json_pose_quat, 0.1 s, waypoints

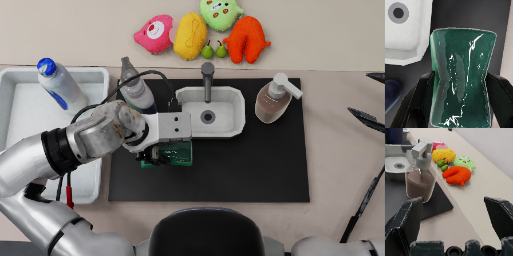R 306 -261 169, 54 78 -30, 83 -47 30, 63. L 225 85 101, 1 -40 -92, -100 -9 3, 45. Camera 3 3 849, 33 4 -94, 2 -100 -4
{"right": {"position": [0.306, -0.261, 0.169], "rotation": [0.189, -0.646, -0.481, -0.561], "gripper": 0.063}, "left": {"position": [0.225, 0.085, 0.101], "rotation": [0.147, 0.725, -0.658, 0.141], "gripper": 0.045}}

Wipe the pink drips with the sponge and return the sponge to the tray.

{"right": {"position": [0.305, -0.260, 0.169], "rotation": [0.190, -0.645, -0.480, -0.563]}, "left": {"position": [0.225, 0.127, 0.104], "rotation": [0.147, 0.723, -0.659, 0.149], "gripper": 0.026}}
